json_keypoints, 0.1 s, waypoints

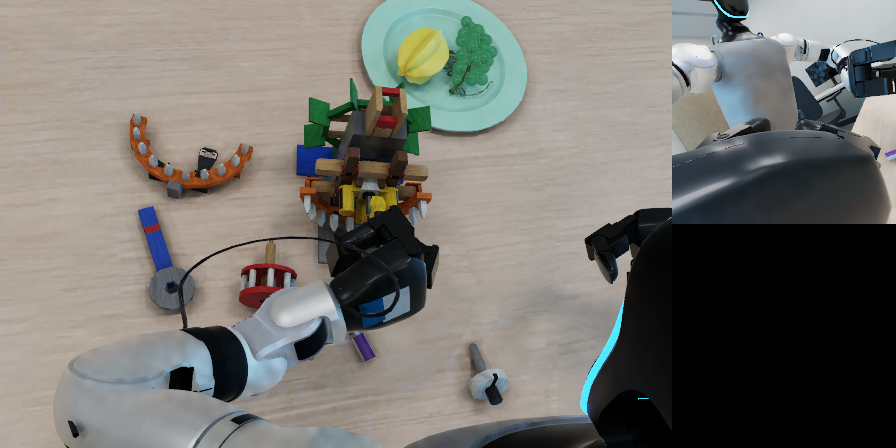R 197 -196 183, -54 79 30, 60 60 -53, 21, tips -33 71 132, -34 98 125, -59 42 53. L 270 34 131, 84 -10 -53, -8 -100 6, 14, tips 24 73 117, 24 96 119, 54 44 49. Camera 6 210 728, 41 -20 -89, -6 -98 19
{"right": {"points": [261.9, -290.5, 147.4, 185.1, -208.2, 193.9, 209.9, -183.3, 172.2], "thumb": [-33.2, 71.0, 132.2], "index": [-34.1, 98.2, 125.0], "middle": [-59.2, 42.2, 53.2]}, "left": {"points": [168.7, 45.4, 193.8, 268.8, 17.0, 131.7, 271.4, 51.0, 129.6], "thumb": [23.6, 73.5, 116.8], "index": [24.0, 95.6, 119.0], "middle": [54.4, 44.3, 48.7]}}

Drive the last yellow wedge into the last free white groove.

{"right": {"points": [262.6, -290.5, 146.6, 184.0, -210.1, 194.7, 211.8, -181.7, 169.9], "thumb": [-33.1, 71.6, 132.1], "index": [-34.1, 98.0, 125.0]}, "left": {"points": [178.9, 45.4, 190.9, 281.5, 25.3, 131.1, 282.9, 45.2, 130.1], "thumb": [23.7, 72.9, 116.9], "index": [24.4, 97.0, 119.5]}}
